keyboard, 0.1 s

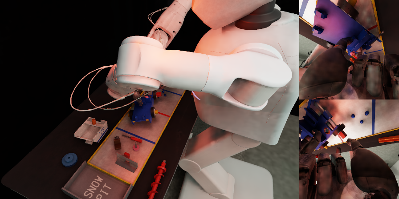R 53 636 786, -12 98 -18, 11 19 98, 33, tips -54 -72 198, -51 -113 198, -28 -77 96, -8 -81 90, 9 -89 81. L -37 676 718, 3 100 8, 24 -8 97, 25, tips -52 76 194, -50 110 195, -29 79 95, -10 81 92, 9 87 82. Camera 765, 0 68 73, 100 0 0

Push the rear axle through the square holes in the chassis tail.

R> f1 z2 L> x25
